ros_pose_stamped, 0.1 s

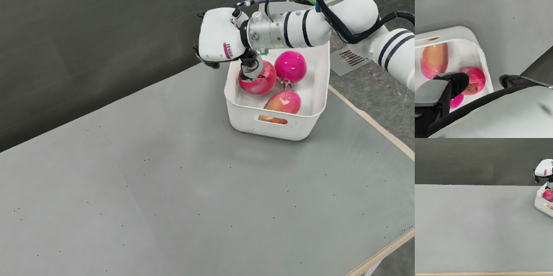R 559 -220 138, 20 -25 -95, 91 40 8, 44, tips 8 35 158, 6 104 165, -3 67 86, -21 69 81, -40 70 72. Camera 101 266 752, 46 -42 -78, -68 -73 -1
pose: {position: {x: 0.5589, y: -0.2200, z: 0.1381}, orientation: {x: 0.543, y: 0.824, z: -0.050, w: 0.151}}
gripper: {position: 0.0443}
thumb: {thumb_x: 0.0083, thumb_y: 0.0348, thumb_z: 0.1583}
index: {index_x: 0.0060, index_y: 0.1038, index_z: 0.1650}
middle: {middle_x: -0.0030, middle_y: 0.0673, middle_z: 0.0856}
ring: {ring_x: -0.0214, ring_y: 0.0691, ring_z: 0.0811}
little: {little_x: -0.0400, little_y: 0.0704, little_z: 0.0715}

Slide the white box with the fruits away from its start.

pose: {position: {x: 0.5593, y: -0.2149, z: 0.1233}, orientation: {x: 0.542, y: 0.826, z: -0.049, w: 0.149}}
gripper: {position: 0.0414}
thumb: {thumb_x: 0.0084, thumb_y: 0.0342, thumb_z: 0.1584}
index: {index_x: 0.0061, index_y: 0.1046, index_z: 0.1651}
